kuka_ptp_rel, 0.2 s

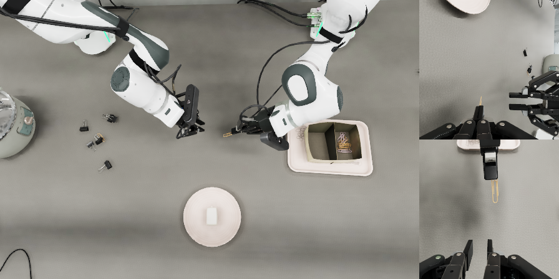R joints -5 36 47 -122 1 169 -54, 461 -33 126, 4 53 -84, 100 -7 0, 23. L joints -23 24 -10 -121 -85 143 43, 483 88 137, 1 -77 -63, -2 -63 77, 1. Camera 835 42 1035, -34 -4 -94, -1 100 -4

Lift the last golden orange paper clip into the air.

R: PTP_REL {A1 -1.14, A2 -2.19, A3 -0.34, A4 -2.49, A5 0.05, A6 0.08, A7 1.61}
R: GRIP(22.8)
L: PTP_REL {A1 0.40, A2 -1.50, A3 1.18, A4 -1.52, A5 2.99, A6 -0.11, A7 -1.75}
L: GRIP(0.0)
